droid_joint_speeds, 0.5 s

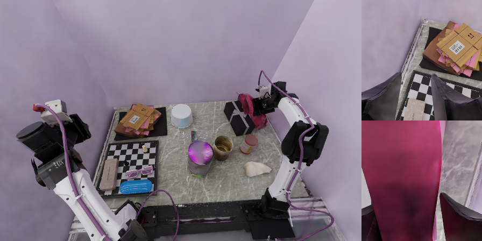R joints -14 118 106 -43 -11 -23, 496 -414 139, 58 4 -81, 19 -98 8, 53. L joints 43 58 78 -37 25 7, 268 459 385, 93 27 -26, 28 -96 0, 40. Camera -82 72 826, 63 -1 -78, -5 -100 -3

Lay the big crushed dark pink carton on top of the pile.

[-0.03, -0.16, 0.20, -0.19, -0.09, 0.01, 0.51, 0.00, 0.00, 0.00, 0.01, 0.00, 0.00, 0.55]
